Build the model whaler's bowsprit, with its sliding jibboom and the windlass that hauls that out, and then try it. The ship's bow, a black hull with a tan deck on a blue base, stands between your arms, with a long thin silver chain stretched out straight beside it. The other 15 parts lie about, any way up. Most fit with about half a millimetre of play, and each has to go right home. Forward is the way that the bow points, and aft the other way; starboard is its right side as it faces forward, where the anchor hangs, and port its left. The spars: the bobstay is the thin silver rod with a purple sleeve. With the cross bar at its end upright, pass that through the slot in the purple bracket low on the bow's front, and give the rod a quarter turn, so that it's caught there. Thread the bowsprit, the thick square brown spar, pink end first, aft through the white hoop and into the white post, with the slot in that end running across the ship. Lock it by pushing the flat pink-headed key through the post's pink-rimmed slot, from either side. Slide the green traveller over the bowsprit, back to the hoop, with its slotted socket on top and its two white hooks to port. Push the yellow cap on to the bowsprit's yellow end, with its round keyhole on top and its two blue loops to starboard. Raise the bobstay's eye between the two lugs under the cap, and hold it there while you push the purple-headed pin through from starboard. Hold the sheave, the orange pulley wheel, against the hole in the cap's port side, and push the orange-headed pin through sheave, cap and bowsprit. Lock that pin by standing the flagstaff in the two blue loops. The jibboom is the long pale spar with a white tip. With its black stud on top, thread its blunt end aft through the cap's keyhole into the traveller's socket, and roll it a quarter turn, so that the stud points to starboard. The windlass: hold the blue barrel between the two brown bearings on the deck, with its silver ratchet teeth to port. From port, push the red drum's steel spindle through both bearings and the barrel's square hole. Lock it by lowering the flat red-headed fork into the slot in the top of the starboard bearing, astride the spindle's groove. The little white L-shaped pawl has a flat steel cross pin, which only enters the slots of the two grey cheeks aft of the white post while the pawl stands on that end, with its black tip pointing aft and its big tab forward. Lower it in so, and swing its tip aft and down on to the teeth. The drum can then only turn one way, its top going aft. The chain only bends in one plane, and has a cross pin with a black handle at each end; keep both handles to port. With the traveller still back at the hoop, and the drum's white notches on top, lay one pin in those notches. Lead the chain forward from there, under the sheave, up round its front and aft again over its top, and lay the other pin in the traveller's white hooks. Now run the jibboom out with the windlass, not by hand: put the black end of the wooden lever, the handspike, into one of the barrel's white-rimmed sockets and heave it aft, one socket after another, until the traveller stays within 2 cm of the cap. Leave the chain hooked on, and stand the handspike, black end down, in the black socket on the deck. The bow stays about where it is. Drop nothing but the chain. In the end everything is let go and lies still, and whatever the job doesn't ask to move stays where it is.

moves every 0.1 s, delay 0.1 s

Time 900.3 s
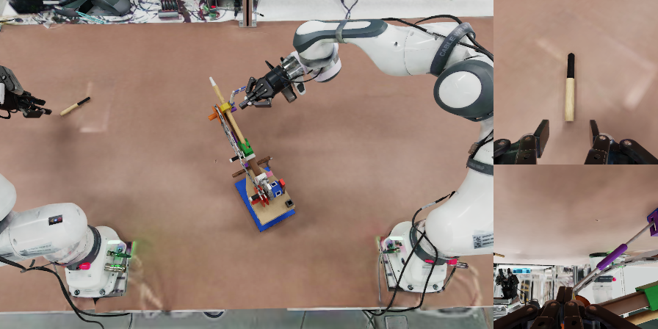C570 R494720379420535452552501414001e621632342 L309743389536588531566500425046e354608309

L492500498
L493500498
L495500498
hold
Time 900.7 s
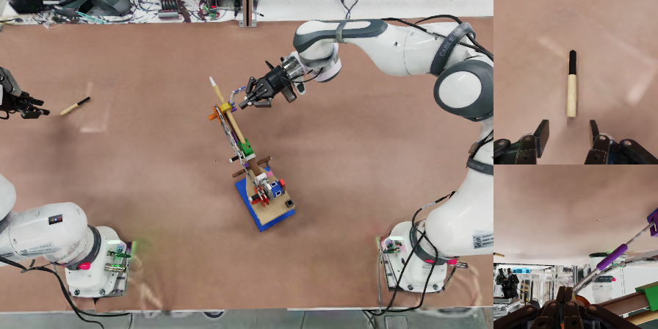C570 R494720379420535452552501414001e621632342 L307743388535588532565501424046e354608309

hold
L502500500
L503499500
L503499500
L502499500
hold
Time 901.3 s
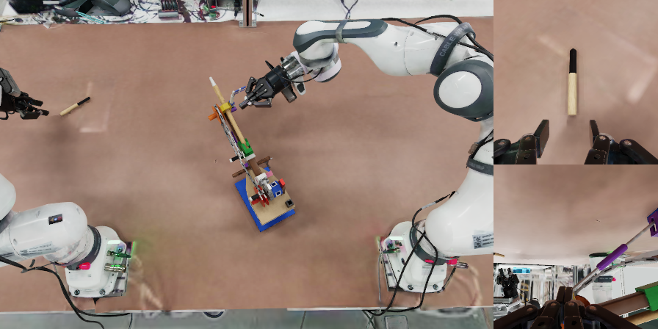C570 R494720379420535452552501414001e621632342 L307743388536588532565501424046e353608309

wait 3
R498501499
R495502498
R493503497
R490504497
R490504497
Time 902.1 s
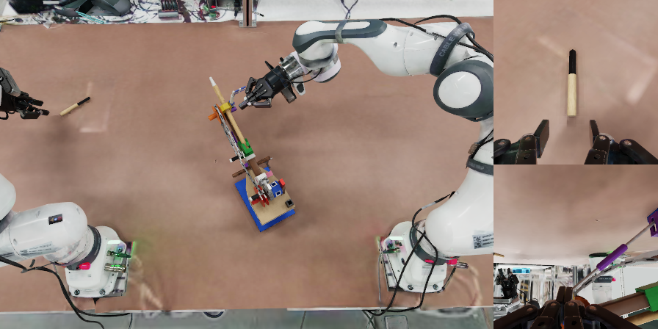C570 R493720379420535452552501415001e621632342 L307743388536588532565501424046e353608309

R491503498
R492501499
R492500499
R492500499
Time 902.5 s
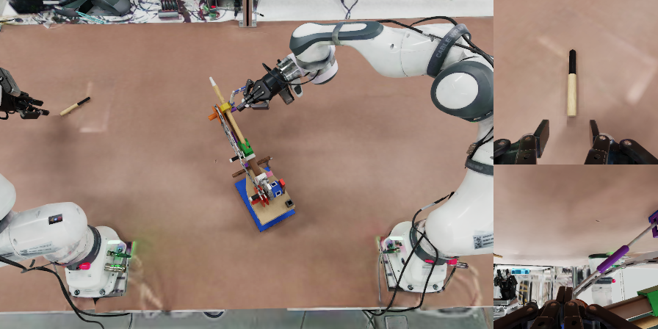C570 R491721378420535452552501415001e620633342 L307743388536588532565501424046e353608309

R492500499
R493500500
R494500501
R495500501
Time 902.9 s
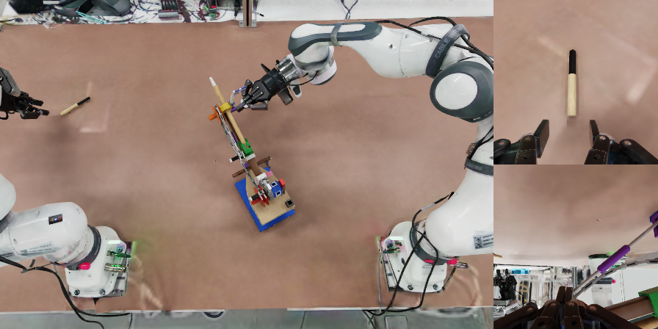C570 R490721377420535452552501415001e619633342 L307743388536588532565501424046e353608309

R495500501
R496500500
R496499500
R496499500
R497499500
R498499500
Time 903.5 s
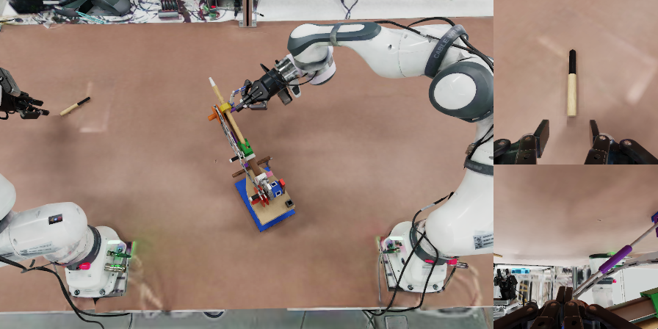C570 R490721377420535452552502415001e619633343 L307743388536588532565501424046e353608309

hold
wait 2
R510499506
R521499512
R535499509499501502500
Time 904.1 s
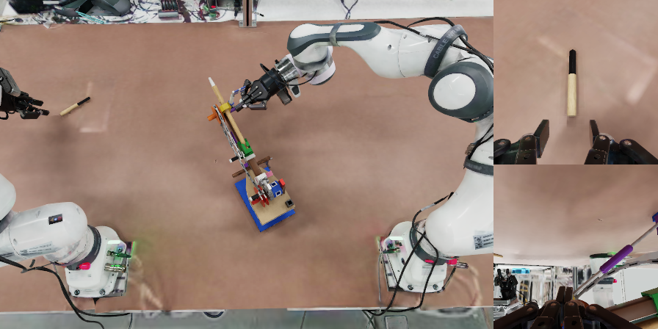C570 R490721378420535452552502414001e619634343 L307743388536588532565501424046e353608309

R548499503498500504500
R551499485497499506500
R549499467497499507500
R541499459497499506500
